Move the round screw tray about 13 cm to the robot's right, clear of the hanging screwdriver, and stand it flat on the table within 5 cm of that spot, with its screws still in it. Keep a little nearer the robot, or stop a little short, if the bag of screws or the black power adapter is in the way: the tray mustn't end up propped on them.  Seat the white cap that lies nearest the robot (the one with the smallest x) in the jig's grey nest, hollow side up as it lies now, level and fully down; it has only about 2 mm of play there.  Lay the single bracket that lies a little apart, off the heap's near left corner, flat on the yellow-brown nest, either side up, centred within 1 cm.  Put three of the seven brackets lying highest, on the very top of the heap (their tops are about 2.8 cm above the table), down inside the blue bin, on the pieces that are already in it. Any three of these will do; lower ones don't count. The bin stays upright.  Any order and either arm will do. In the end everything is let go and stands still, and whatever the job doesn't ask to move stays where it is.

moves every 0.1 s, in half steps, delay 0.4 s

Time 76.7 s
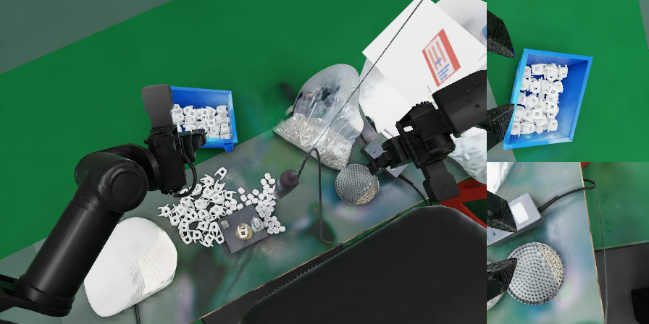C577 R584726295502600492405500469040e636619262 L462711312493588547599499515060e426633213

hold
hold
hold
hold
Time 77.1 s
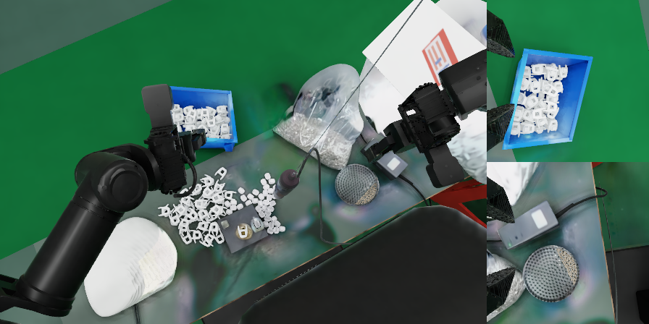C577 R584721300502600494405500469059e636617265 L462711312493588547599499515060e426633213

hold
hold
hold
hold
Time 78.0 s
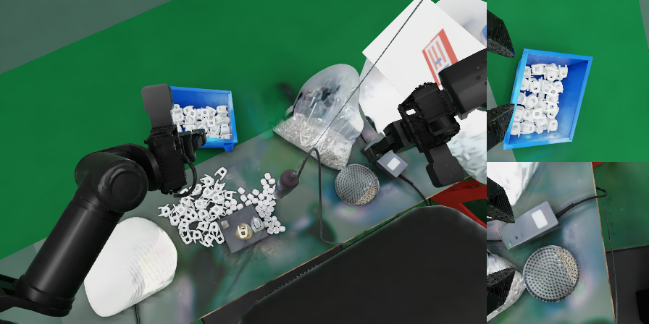C577 R584721300503600494405500469059e635617266 L462711312493588547599499515060e426633213

done
